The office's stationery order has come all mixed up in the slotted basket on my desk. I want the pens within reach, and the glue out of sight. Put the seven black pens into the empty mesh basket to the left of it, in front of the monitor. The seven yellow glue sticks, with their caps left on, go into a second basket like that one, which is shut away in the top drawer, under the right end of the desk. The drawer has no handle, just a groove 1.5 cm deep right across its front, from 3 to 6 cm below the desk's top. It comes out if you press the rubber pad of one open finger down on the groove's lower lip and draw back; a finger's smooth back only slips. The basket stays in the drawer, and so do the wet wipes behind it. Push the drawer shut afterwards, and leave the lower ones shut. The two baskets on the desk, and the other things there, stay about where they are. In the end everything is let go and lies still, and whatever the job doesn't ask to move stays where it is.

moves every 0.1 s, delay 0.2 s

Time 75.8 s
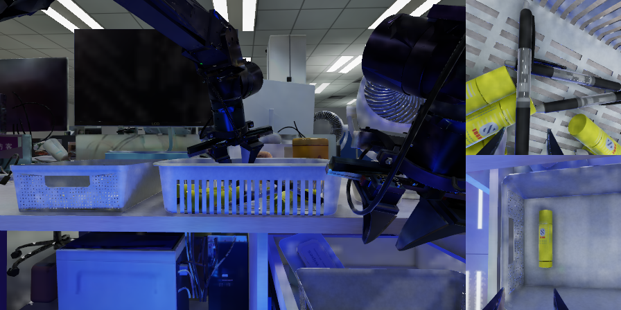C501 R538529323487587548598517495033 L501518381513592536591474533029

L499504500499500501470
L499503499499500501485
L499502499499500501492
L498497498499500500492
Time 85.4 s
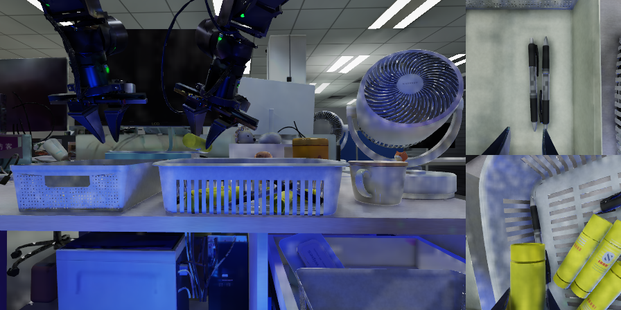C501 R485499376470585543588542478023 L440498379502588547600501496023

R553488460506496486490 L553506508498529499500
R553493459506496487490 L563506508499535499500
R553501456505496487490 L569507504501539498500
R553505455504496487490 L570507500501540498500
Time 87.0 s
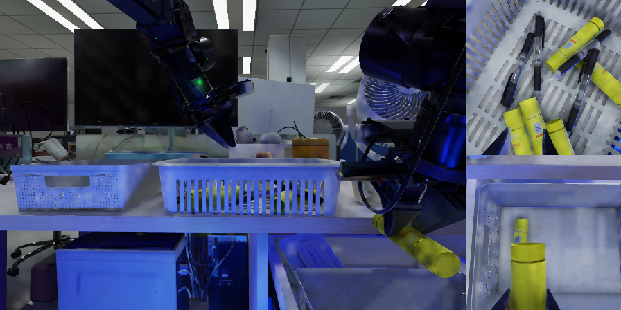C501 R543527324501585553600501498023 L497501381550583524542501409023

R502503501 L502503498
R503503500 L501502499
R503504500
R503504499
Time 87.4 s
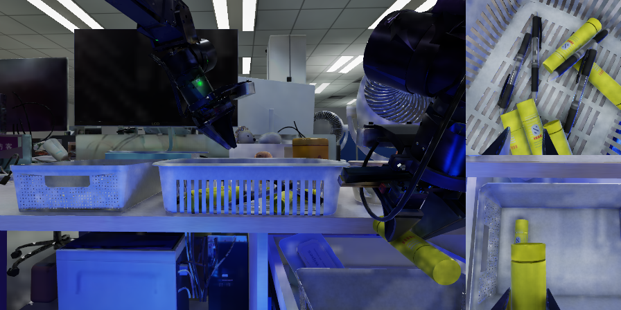C501 R543528324500584554600501498023 L498502380551583523541499409023

R502503499
R501501500
R501501500
hold
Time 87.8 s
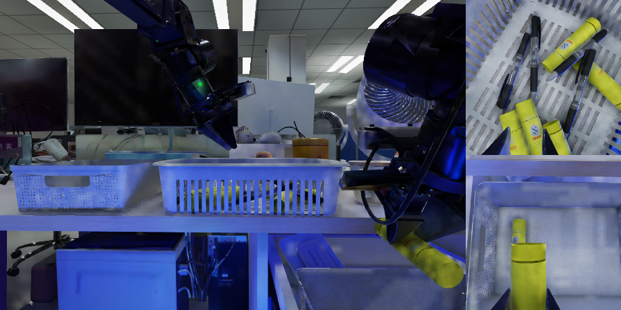C501 R544529324501584554600500497023 L498502380552583522541499409023

hold
R499507504 L504506502501500500506
R497514508 L508512504501500501506
R496531515 L519527509503500501500
R494544522 L526538513504499502500
R496551520 L529540514505499502500
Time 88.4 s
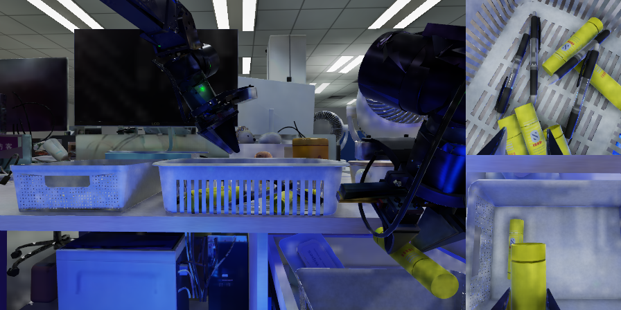C501 R544534326503585553600499496023 L500506381552583522540500408029

R497551518503498503490 L527538513505498502500
R499544514503498503490 L520526513505498500500
R499535512503498502490 L514517512504498500500
R497521509503499502490 L507507509502498500500
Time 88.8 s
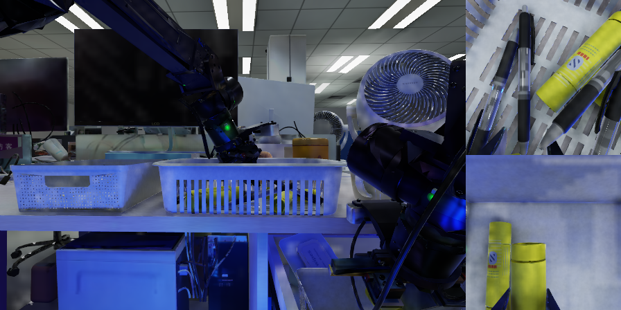C501 R545555331504586552600498496023 L510522384549584525539504408029

R496512507502499502490 L504502506
R496505505 L502499503
R497502502
R498501499500499501514
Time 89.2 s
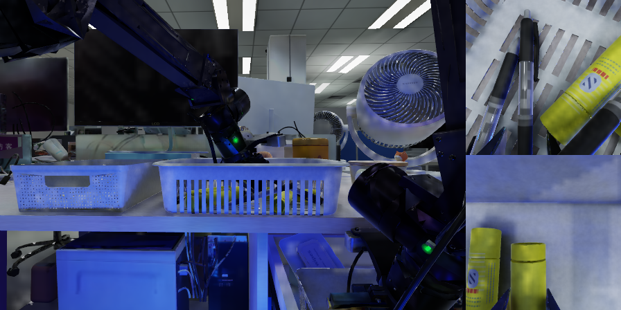C501 R545563334503584554600499496023 L513526387549583527540506409029

R498501499500499501511
R499499498499499501508 L500499501501499500471
R499497498 L500500501501500500471
R498486495 L500499501501500500485
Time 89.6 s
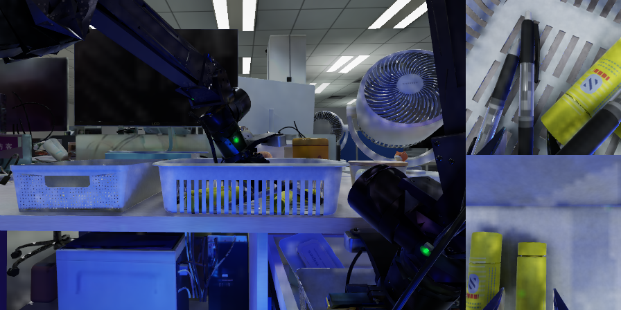C501 R545563335502584555600500497033 L513526387549583527541506409022

R497475494 L500498500501500500491
R496459490 L498493500501500500491
R498448486 L497488499500500500491
R502444478 L494472497
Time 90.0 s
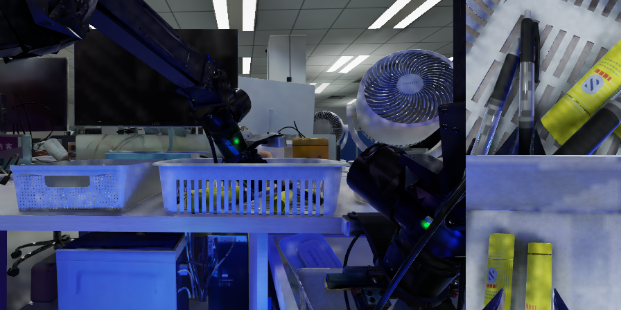C501 R543555334500583555600501498033 L513527387549583527541506409009

R507446471497501498500 L492458497502500499491
R509463473497501498500 L489446496503500498491
R510478479497501498500 L488442494503500497491
R507492488497501498500 L489457493
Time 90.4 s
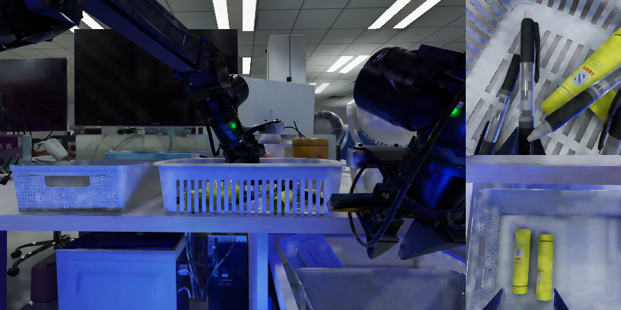C501 R542533328499583556600502499033 L511517386549583528541506409009

R504497495 L492472494501501499491
L496488496
L498495497
R500498501 L499497499
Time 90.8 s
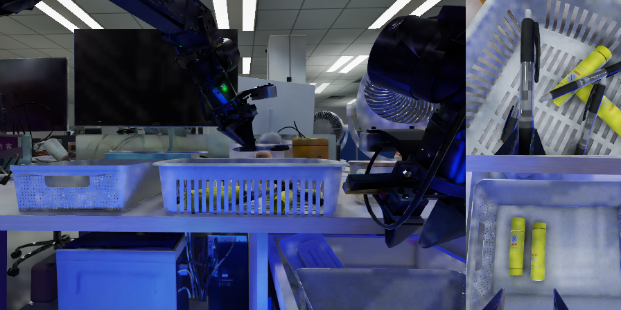C501 R544529324500584554600500499033 L508502385550581531542508410009

R500498501 L500497499
L500497499
L500496500
L500496500
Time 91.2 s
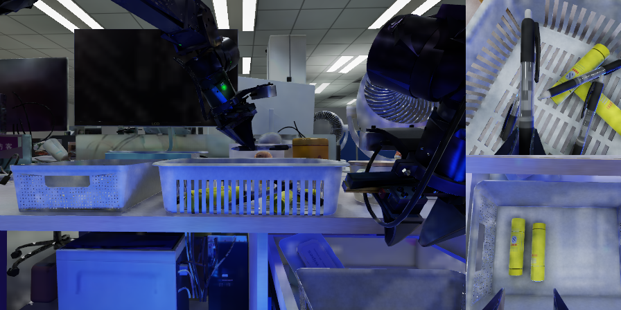C501 R545529324501584554600500498033 L507502384550581530542508409009

L500497500
hold
hold
hold
